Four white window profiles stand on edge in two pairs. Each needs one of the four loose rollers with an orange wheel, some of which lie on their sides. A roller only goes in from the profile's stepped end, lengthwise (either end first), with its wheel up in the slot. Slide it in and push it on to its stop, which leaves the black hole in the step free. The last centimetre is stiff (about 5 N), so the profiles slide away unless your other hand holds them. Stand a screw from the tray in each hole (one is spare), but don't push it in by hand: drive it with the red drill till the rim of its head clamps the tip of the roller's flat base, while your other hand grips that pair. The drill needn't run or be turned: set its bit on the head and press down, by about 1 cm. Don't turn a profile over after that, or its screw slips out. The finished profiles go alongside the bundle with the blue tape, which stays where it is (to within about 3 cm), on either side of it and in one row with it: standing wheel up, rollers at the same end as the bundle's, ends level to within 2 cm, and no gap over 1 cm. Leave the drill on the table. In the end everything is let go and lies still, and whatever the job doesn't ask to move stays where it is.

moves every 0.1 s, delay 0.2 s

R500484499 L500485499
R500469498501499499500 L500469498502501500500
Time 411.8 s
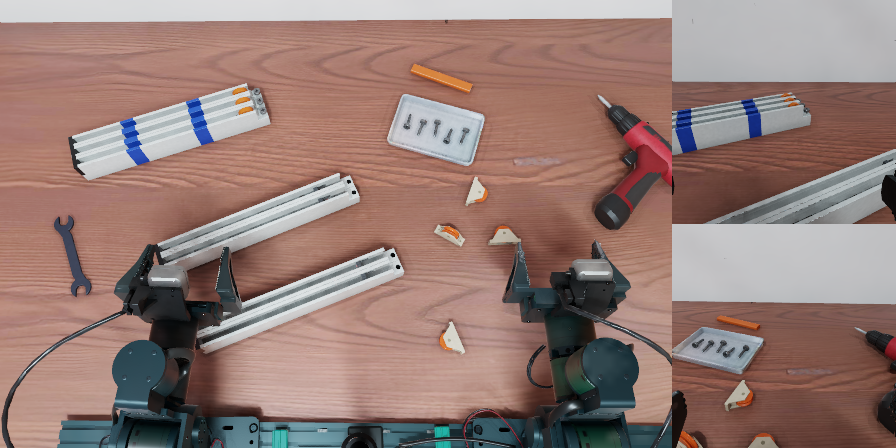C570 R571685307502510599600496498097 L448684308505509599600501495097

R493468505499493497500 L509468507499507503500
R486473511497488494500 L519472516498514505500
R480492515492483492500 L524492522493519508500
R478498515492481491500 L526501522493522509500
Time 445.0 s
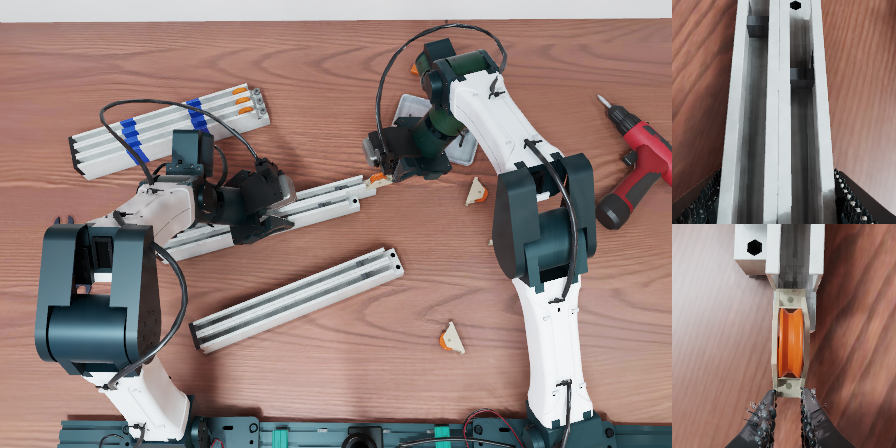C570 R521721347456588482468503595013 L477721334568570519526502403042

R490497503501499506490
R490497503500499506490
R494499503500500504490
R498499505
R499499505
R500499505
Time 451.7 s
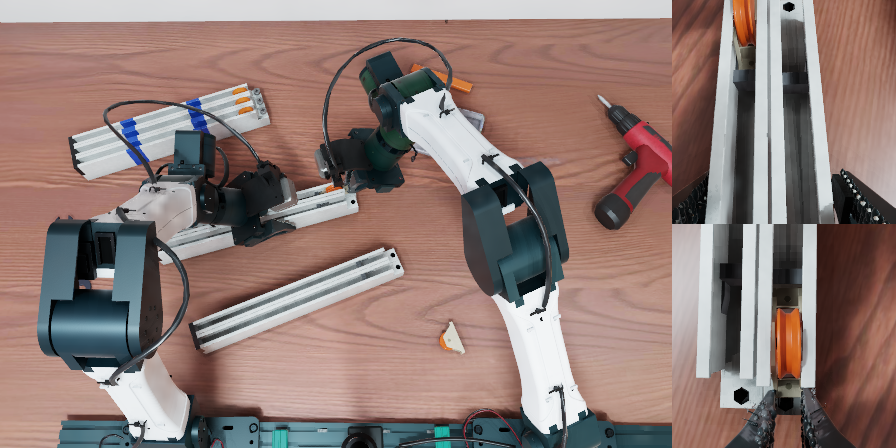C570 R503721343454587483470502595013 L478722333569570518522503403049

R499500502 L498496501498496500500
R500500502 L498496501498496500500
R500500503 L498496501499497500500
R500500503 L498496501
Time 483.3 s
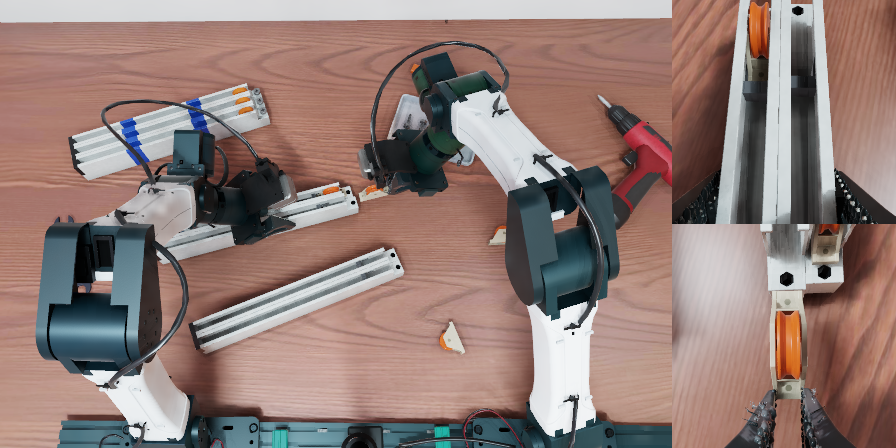C570 R519718341454588487475501597013 L478721334569570519526501403042

R489501497498499504490
R493502499499500504490
R493502499499500504490
R492501496498499503490
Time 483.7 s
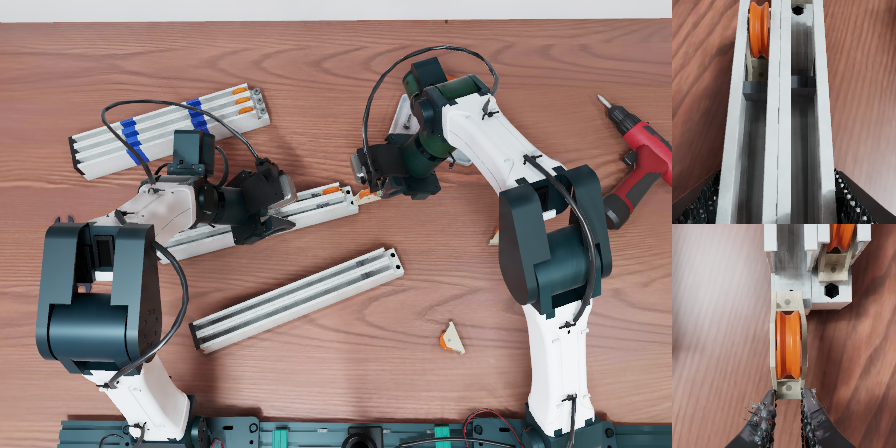C570 R516720340454588486474502596013 L478721334569570519526501403042

R490500494498499503490
R488500494498499503490
R487500494498499503490
R487500494497500503490
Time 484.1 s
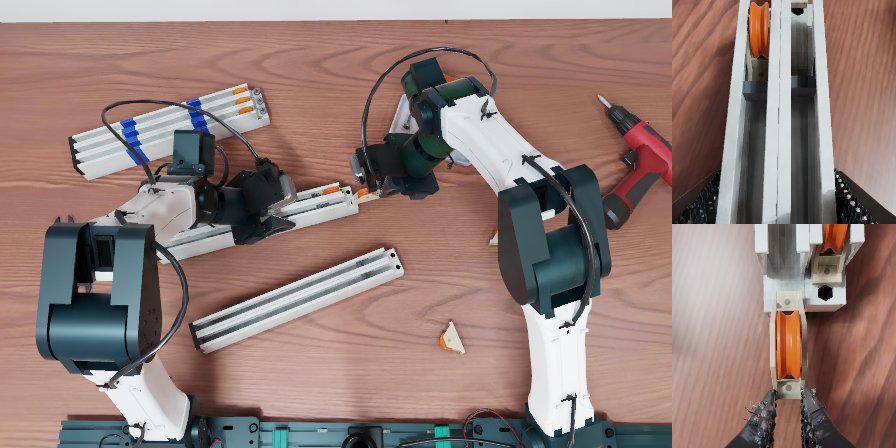C570 R515720340454588487474501596013 L478721334569570519526501403042

R488500494497500503490
R490500495498500503490
R492499495498499503490
R493499495498499503490
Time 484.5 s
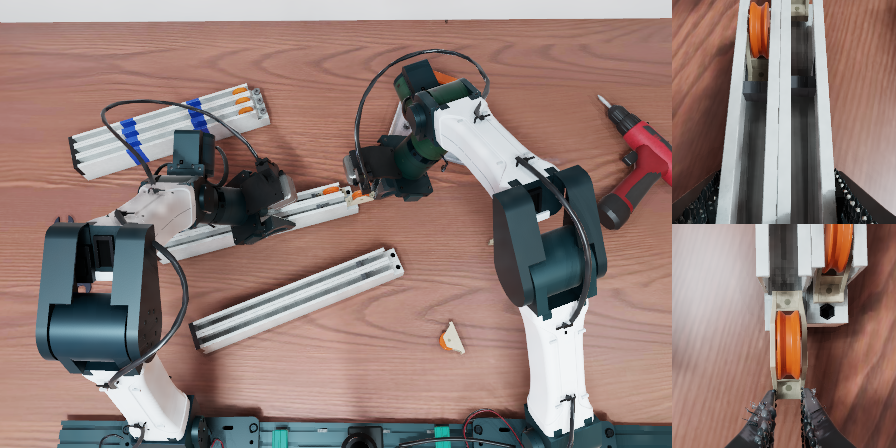C570 R513720340454588487474501596013 L478721334569570519526501403042

R493498496498499503490
R494498496498499503490
R494498496498499503490
R494498496498499503490
R494498496498499503490
R494498496498499503490
R494499496498499503490
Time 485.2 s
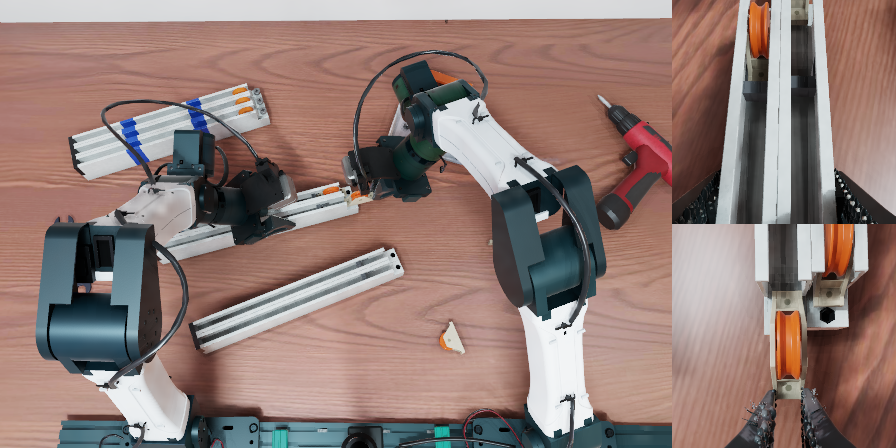C570 R513721340454588487474501597013 L478721334569570519526501403042

R496499497
R498499498
hold
hold
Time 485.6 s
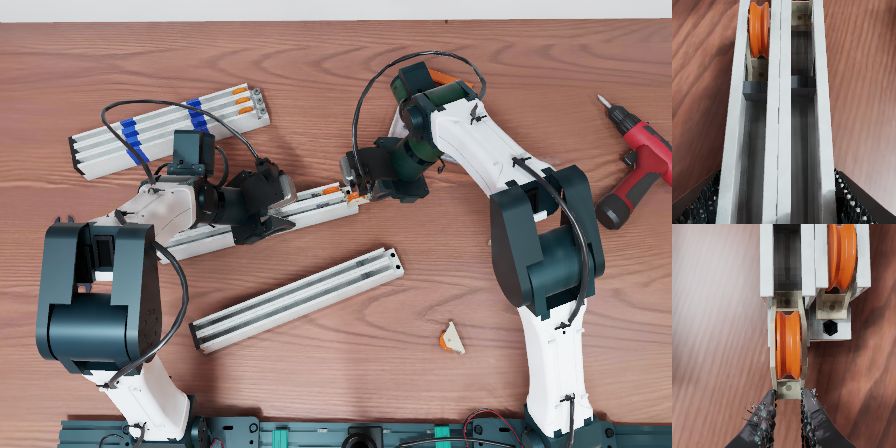C570 R512720339452586485473501596013 L478721334569570519526501403042

hold
R495500499501500499490
R490501498502500497490
R487501497501500497490
R488501497501501497490
R487500497
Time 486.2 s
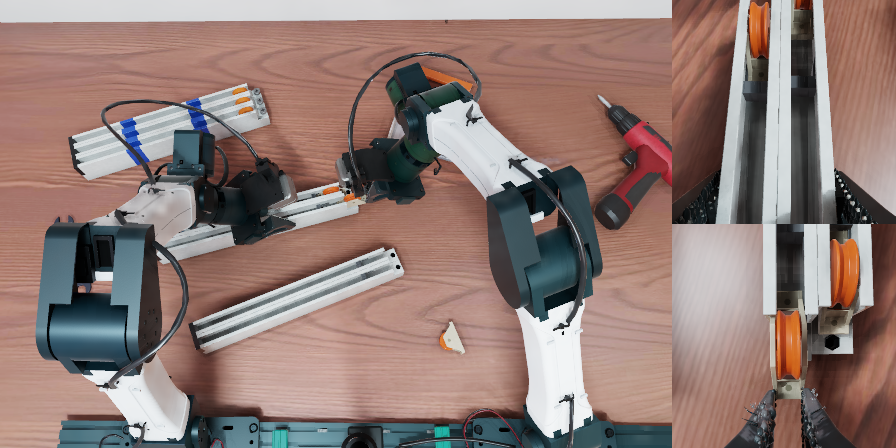C570 R510721338452587485473501596013 L478721334569570519526501403042

R484499496
R490500498
R491500498
R490500498
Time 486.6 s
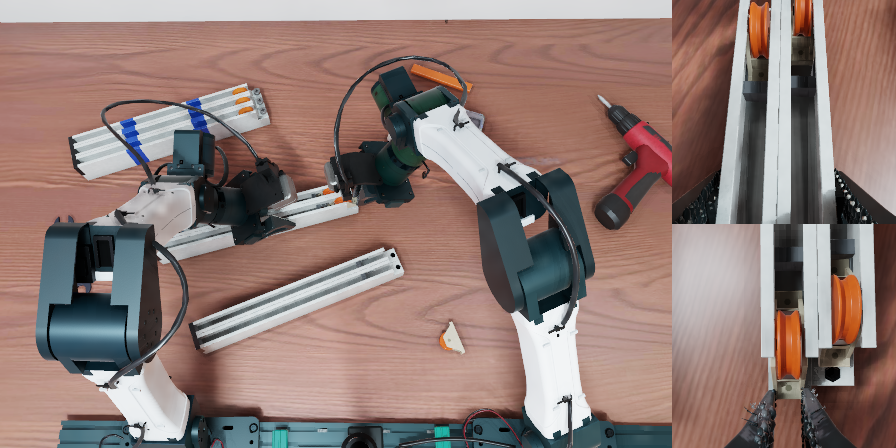C570 R506721337453587486473501596013 L478721334569570519526501403042

R489500497
R487499497
R484499496
R482499496
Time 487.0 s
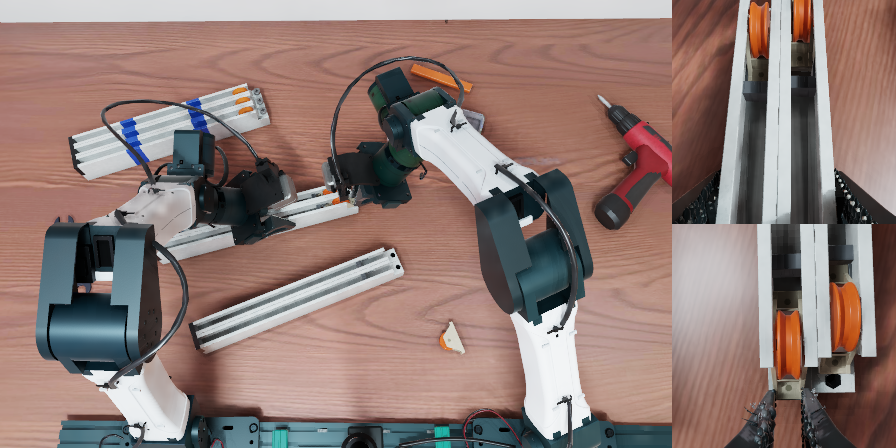C570 R505721337454588486475502597013 L478721334569570519526501403042

R482499496
R483499496
R484499496
R488499497
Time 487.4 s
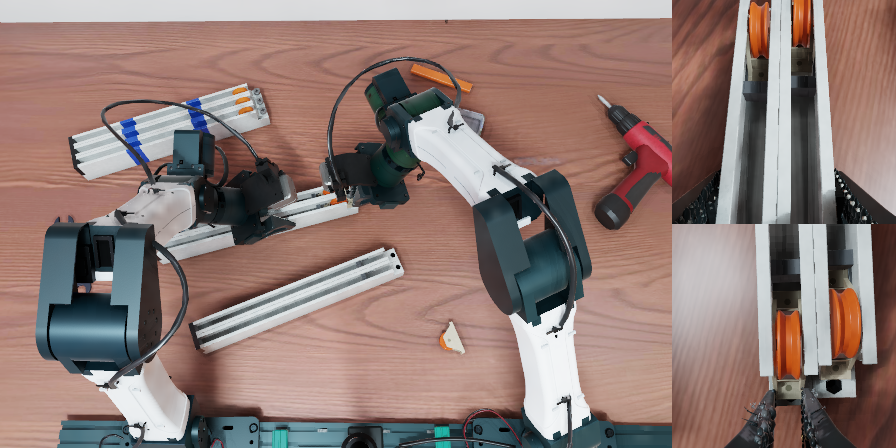C570 R504721337454588486475502597013 L478721334569570519526501403042

R488499497
R488499497
R489499497
R489499497
R488499497
R489499498
R488499497
R488499497
R489499497
R489499497
R495499499
R501499500500500500490
R501499500500500500514
R500499500500500500507
R500499500500500500505
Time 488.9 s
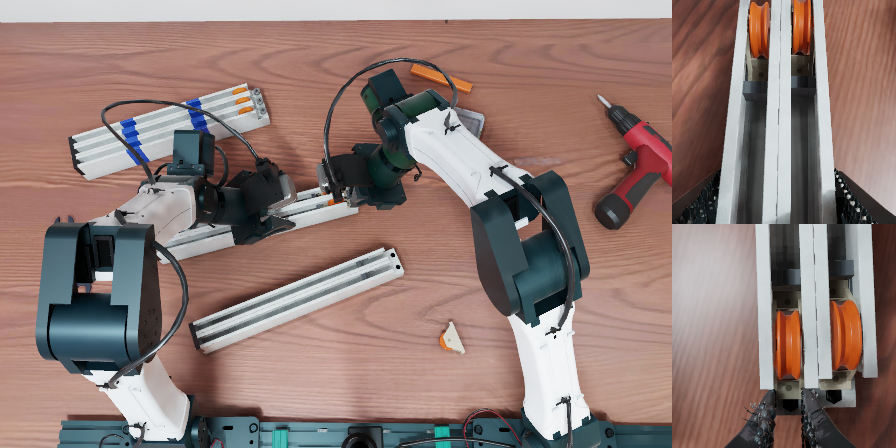C570 R504721337454588487475502597014 L478721334569570519526501403042

hold
hold
hold
hold
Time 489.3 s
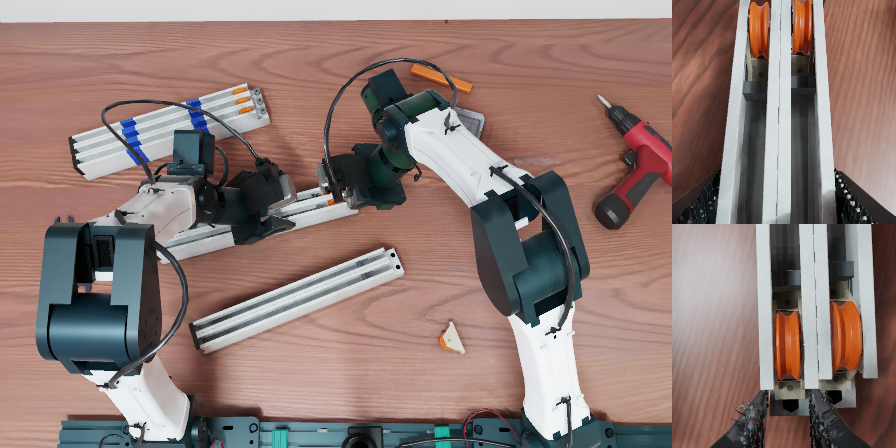C570 R503721336454588486475502597020 L478721334569570519526501403042

R502485504503500501500
R504471508505500502500
R505460512507500503500
R509448513509499500500
R514439513511499496500
R512446516513499497500
R517461504515499494540
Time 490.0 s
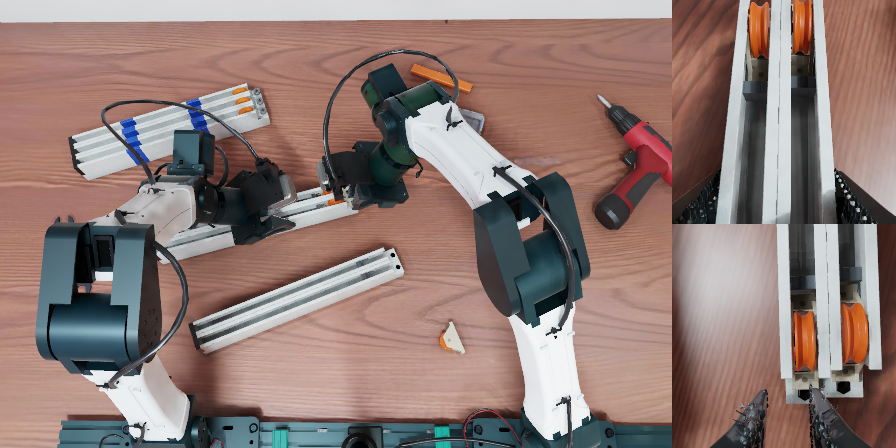C570 R505716335457588483475507597020 L478721334569570519526501403042

R524476488512499490540
R530484473510499486531
R530489472511499484513 L500500500500500500521
R528493470511499483506 L500500500500500500521
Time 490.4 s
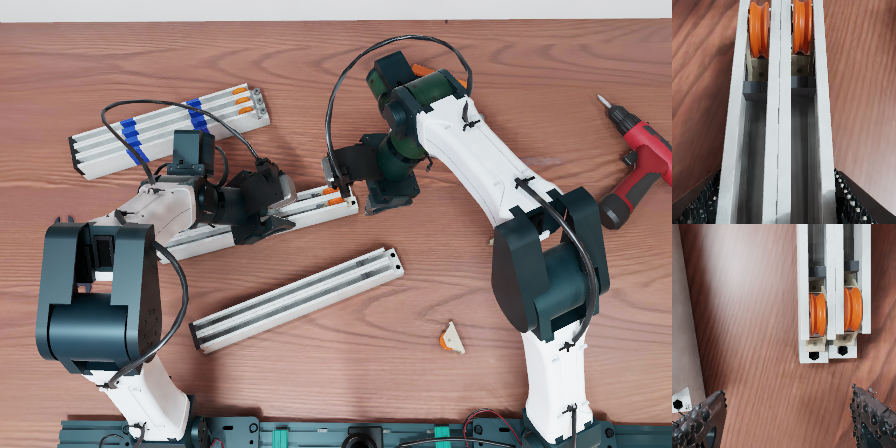C570 R510707332463592487474503597062 L478721334569570519526501403042

R527495472511500483500 L500500500500500500519
R529495472511501482500
R530494472511501481500
R527493478511501483500
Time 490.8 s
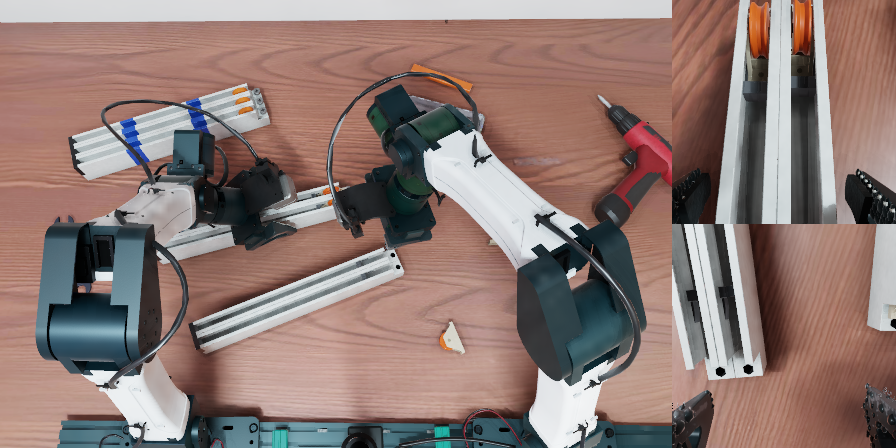C570 R517708319478597491471503596071 L478721334569570519526501403062

R528493479511501482500
R530494476511501481500
R528493476511501482500
R529492476511501482500 L500486504502500500500
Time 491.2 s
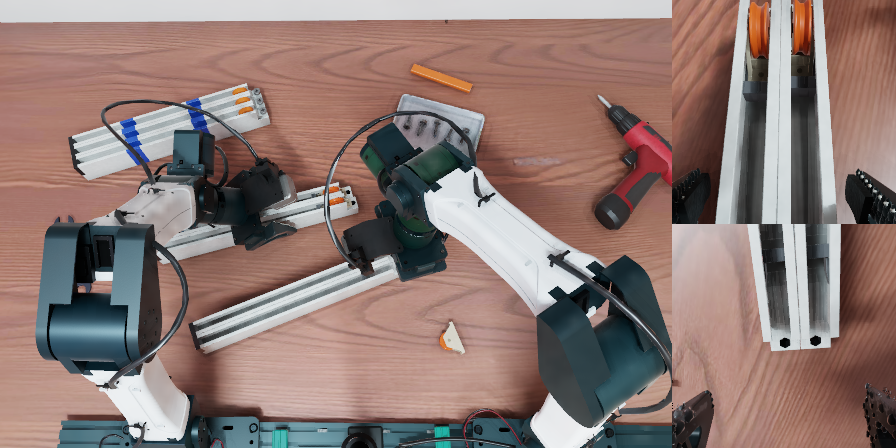C570 R524708309495600496469503595071 L478721334569570519526501403063

R532493474511502482500 L501472508504500500500
R532494475510502482500 L501462512507500500500
R531494475511502483500 L502457509507500500500
R530496474512501483500 L504459499504499500500
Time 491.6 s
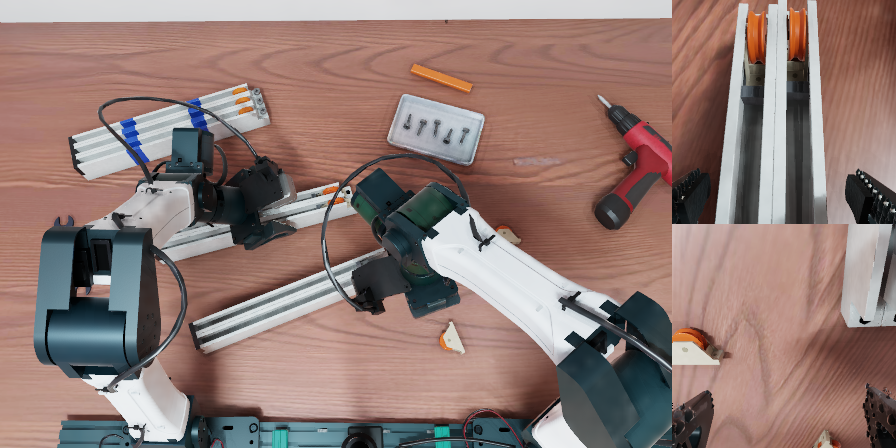C570 R531708297513599500467504594071 L478718334569570519526501403063

R529496476512501485500 L504465494
R525500482511502487500 L509474485501497500518
R521503487511502490500 L515482474500497500518
R519506488510502490500 L518490463497496500508
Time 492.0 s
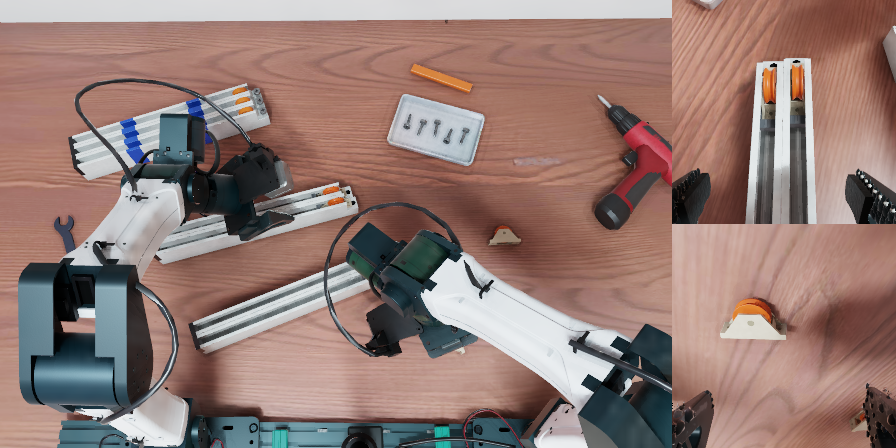C570 R538709286529596505466506594071 L479705333569569523526506404067

R515503493509502493500 L512498470495495500500
R510506501509502496500 L510504471495494500500
R506510505508501497500 L512508468495493501500
R505514505507500496500 L515509460494493501500
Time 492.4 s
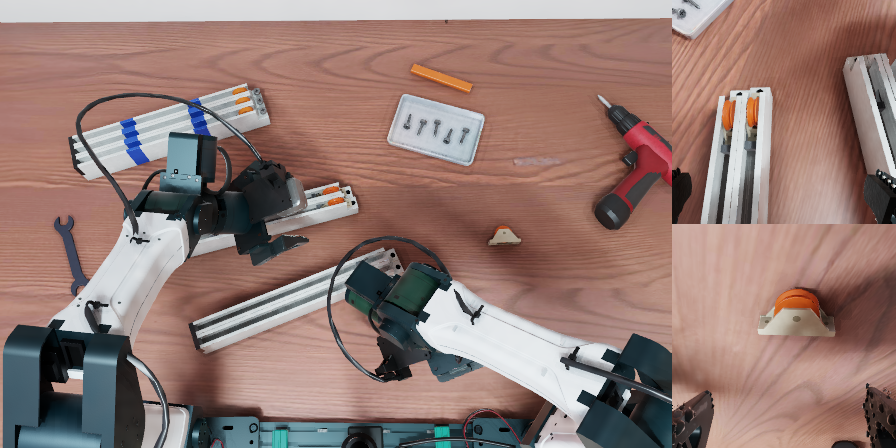C570 R543713280538592507467506594071 L484700324570567525527508404080

R505510504505500496500 L510507471495494501500
R506509504505500496500 L508510474494493501500
R505508506505500498500 L508513475494493502500
R505508506505499498500 L509513472493493502500
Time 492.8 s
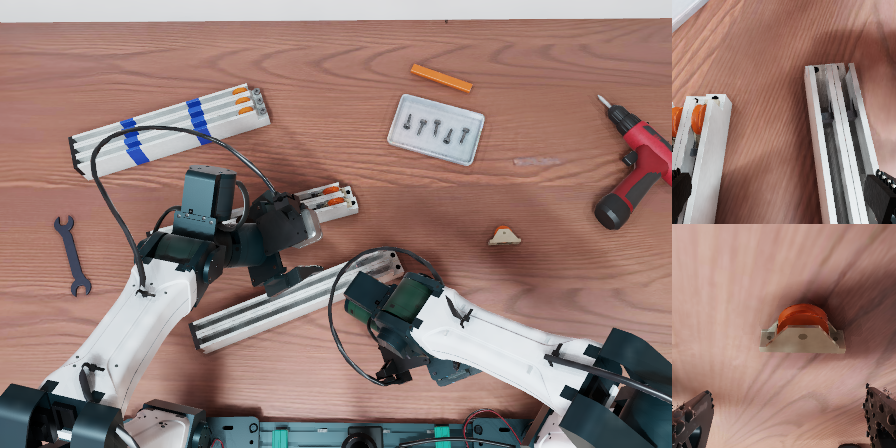C570 R543717279540591509468505594071 L490700313570567526529506405080

R505505505504499498500 L504510483495494502500
R505502505504499498500 L501514489495494502500
R504500506504499498500 L500518492496495502500
R504499506504499498500 L500520490496496503500
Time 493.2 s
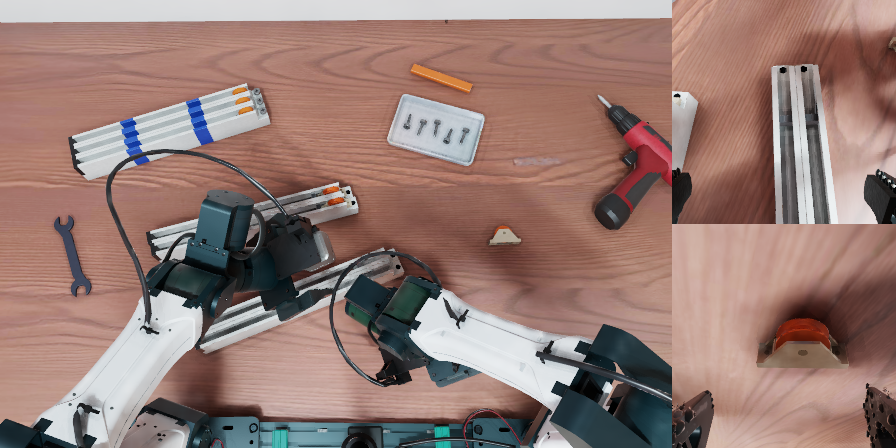C570 R543719279540591510468504595071 L493701306569568526532504405080

R504499506504499498500 L500518491496496503500
R504499506504499498500 L499515493497496502500
R504499506504499498500 L498514496497497502500
R504499506504499498500 L497515497497497502500
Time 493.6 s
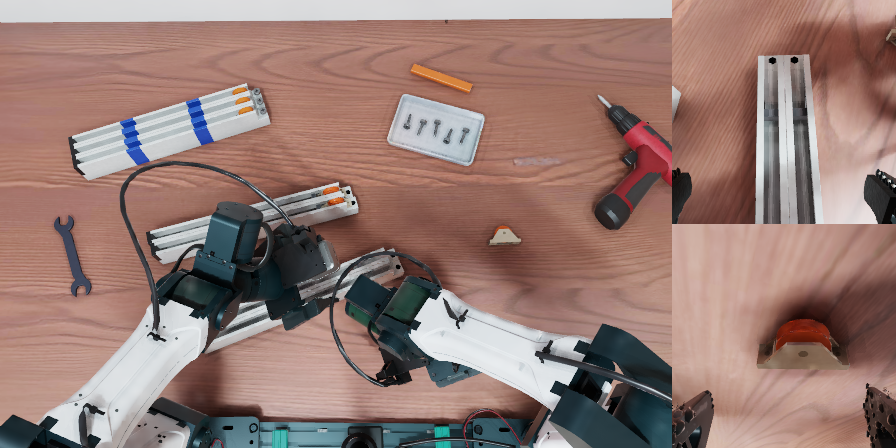C570 R543719279540591510468504595071 L494706303568568525533502406080

R504499506504499498500 L498515498498498502500
R504499506504499498500 L497518497497498503500
R504499505504499498500 L497517496496498503500
R503499503 L497514497496498503500
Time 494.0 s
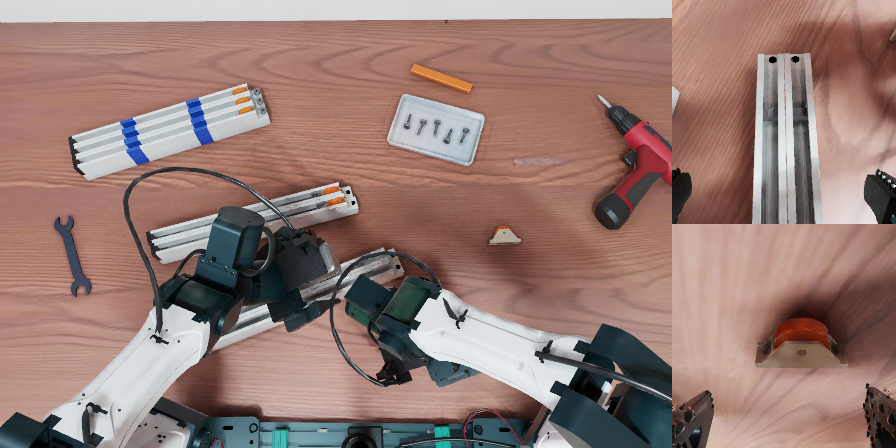C570 R544719280541591511467504594071 L495707303569568527534503406080

R501499502 L497512497497498503500
L497511497497498502500
L497511497497498502500
L497511497497498502500
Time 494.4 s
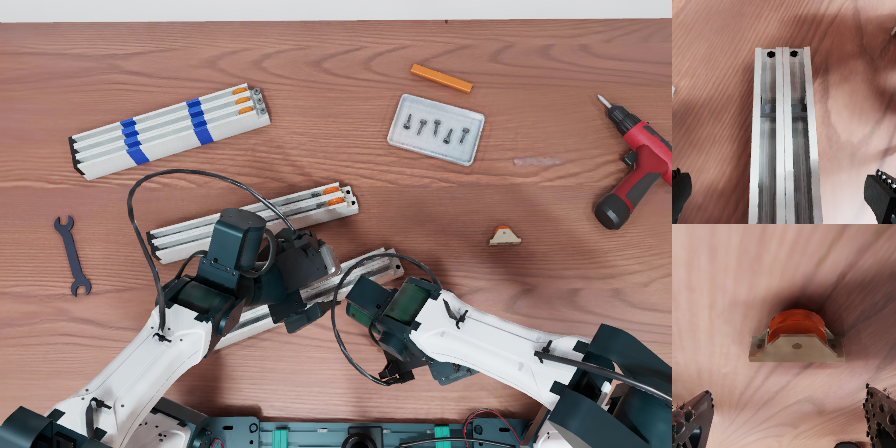C570 R545719281542590513467502594071 L495708303568568526534502406080

L497510498497498502500
L497510497497498503500
L497510497497498503500
L497510497497498503500
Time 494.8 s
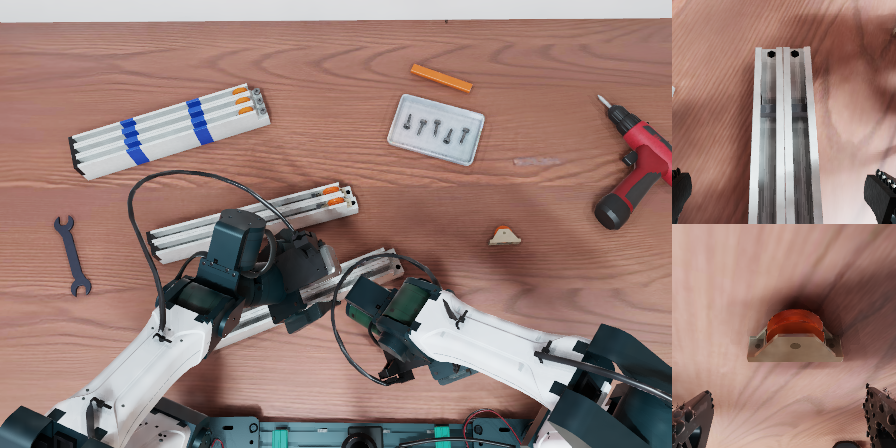C570 R544719281542590513467502594071 L495708303568568527534502406080

L497510498497498502500
L497509498497498502500
L497509498497499502500
L497508498497499502500
L497507498498499502500
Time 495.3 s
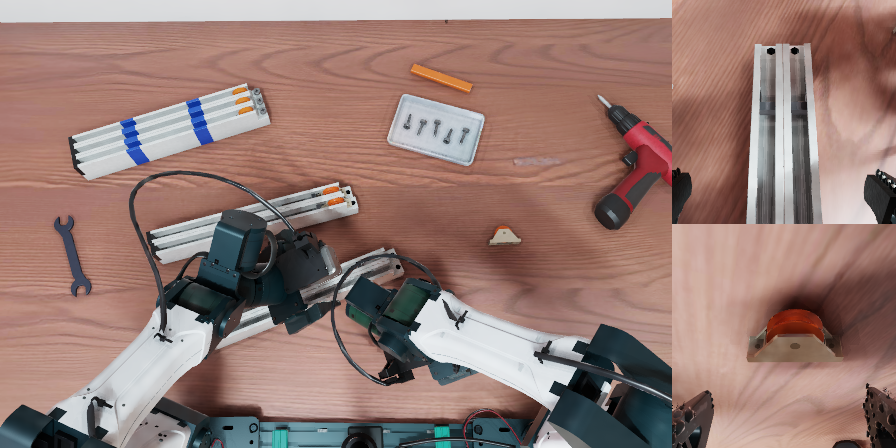C570 R544719281542590513467502594071 L494709303568569526535502406080

L497507498
L497507498
L497507498498499502500
L497507498498499502500
L497507498
L497507498
L498507498
L498506498
L498504498
L499503498
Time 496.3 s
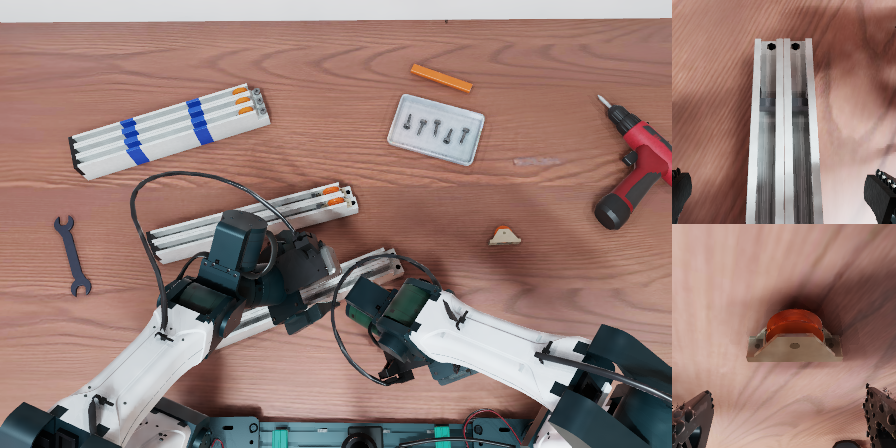C570 R544719281542590514467501594071 L494710303567569526535502406080

L499503498
L499503498
L499503498
L499503498
L499503498
L500502499
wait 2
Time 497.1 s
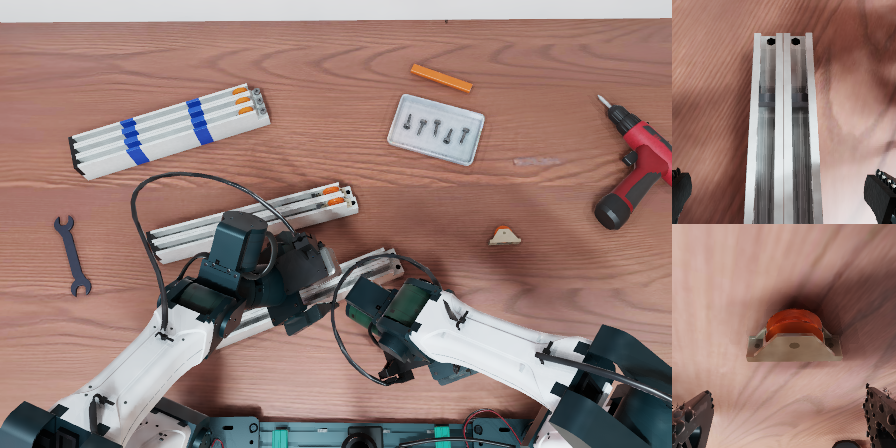C570 R544719281542590514467501594071 L494710302566570526535501406080

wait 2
R500504501 L500504500
R501507503500501500500 L501508500
R502510502 L501510500
R503511500 L501510501
R504513499498500497500 L500510501
R504514499498500497500 L500510501
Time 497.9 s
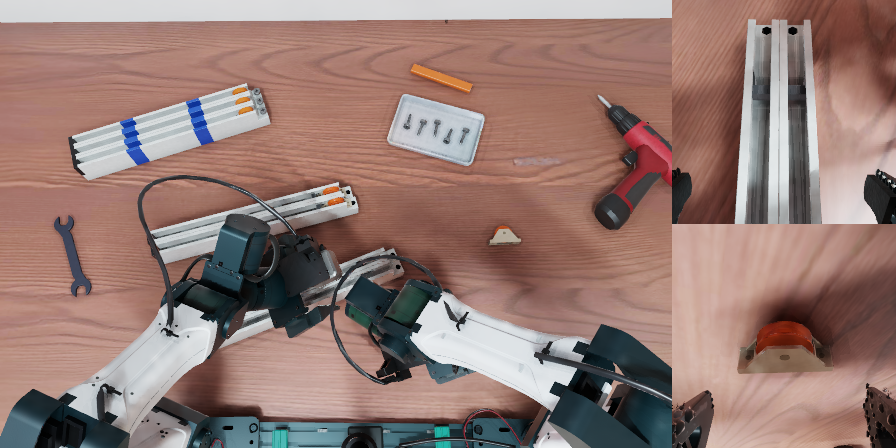C570 R543721282540591515467499594071 L494713302566571525535500406080

R504514499498501497500 L500510501
R505512499498501497500 L501509501
R505511498498501497500 L500507501
R505508498498500497500 L500506501
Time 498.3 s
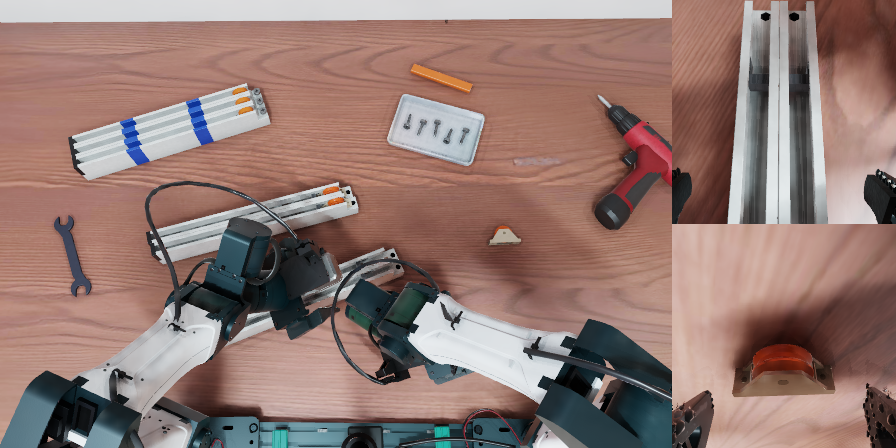C570 R543724282539591516467498594071 L494717302566571525535500406080

R504506499498500497500 L501506502
R504505499498501497500 L501506502
R504505499498501497500 L500504502
R504504499498501497500
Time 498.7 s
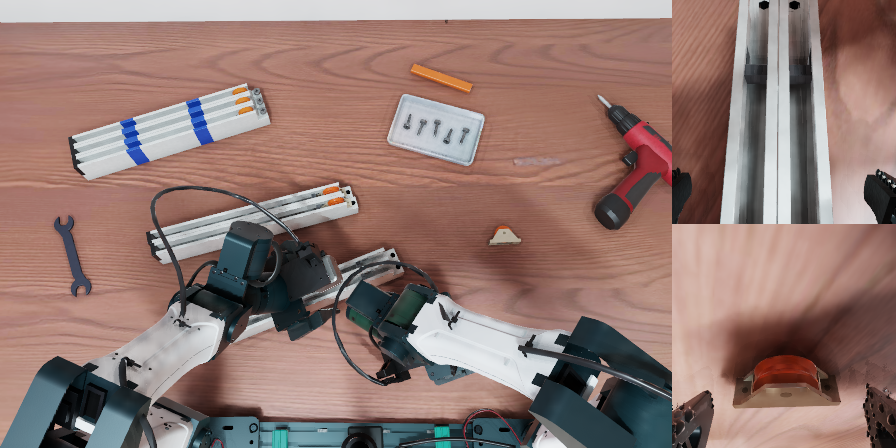C570 R543725282540590515467499594071 L494720302566571525535500406080

R503504499498501497500 L501499502
R503504499498501498500 L501498502
R503504500 L500498502
R503504500 L501498502
R503504499 L501498502
R503504499 L501498502
R503504499 L500498502
R503504499 L501498502
R503504499 L500498502
R503503500 L500498502
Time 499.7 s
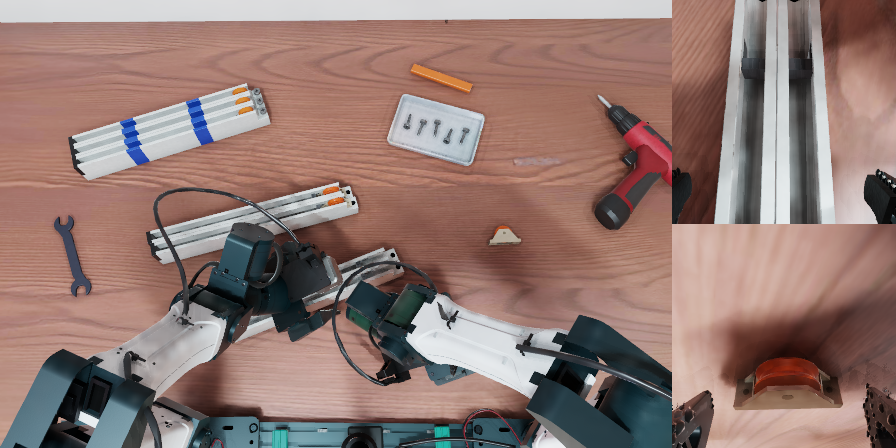C570 R544725281540590515467499594071 L494721302566571525535500406080

R502502500 L500498502
L500498502
L500498502
L500498502
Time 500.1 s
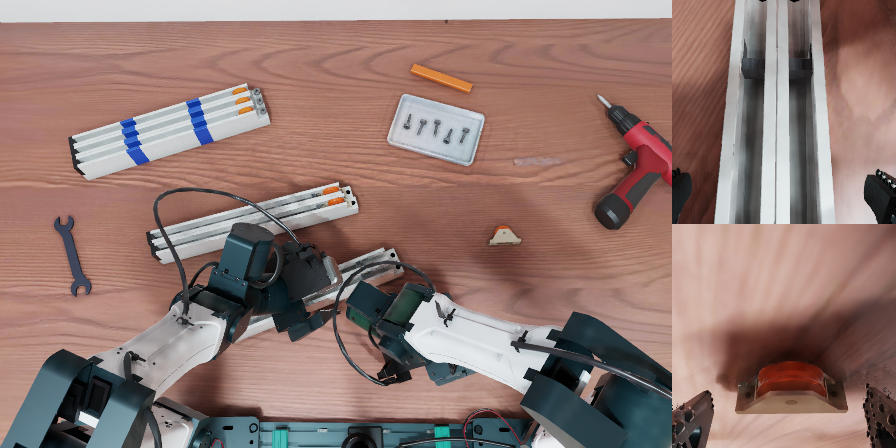C570 R544726281541590514467500594071 L494721302566571525535500406080

L500499502
L501499501
hold
hold
hold
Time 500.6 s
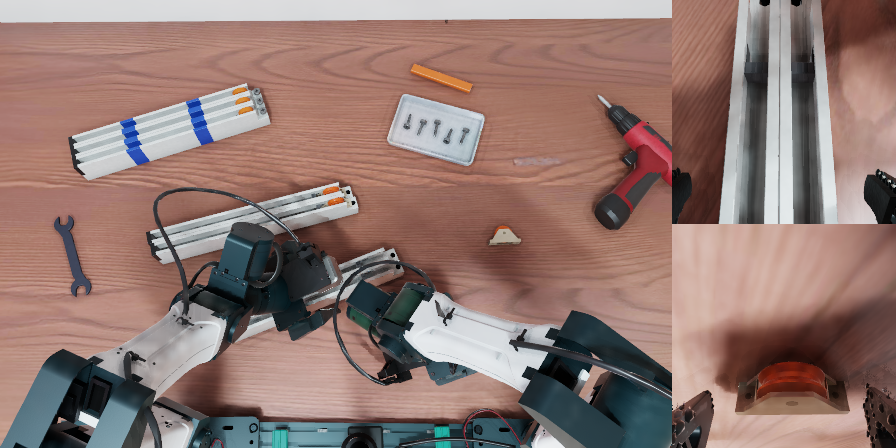C570 R544726281542590514467501595071 L494720302566570525535501406080

R499500500500499500460 L500500500500499499460
R499500500500499500460 L500500500500499500460
R499500500500499500460 L499500499499499500460
R499500500500499500460 L499500500499499500460
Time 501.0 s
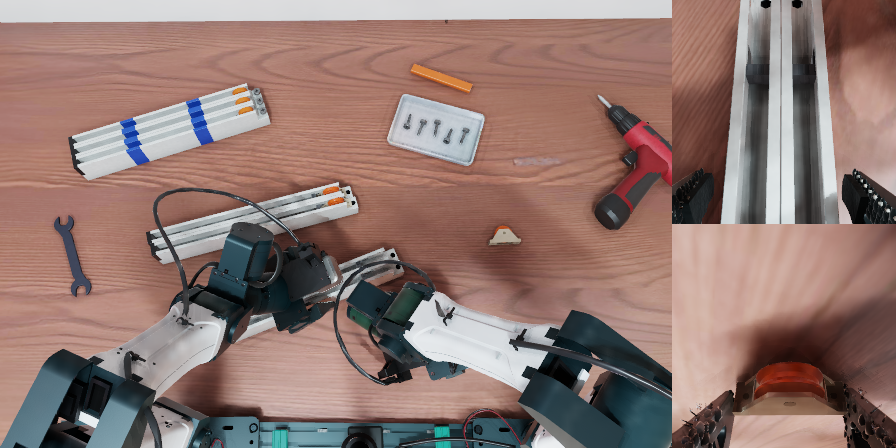C570 R544726281542590514468501595050 L494720302566570526535501406051

R499500500500499500460 L499500500500499500460
R499500500500499500460 L499500500500499500460
R494486503502500503490
R490473505504501507490
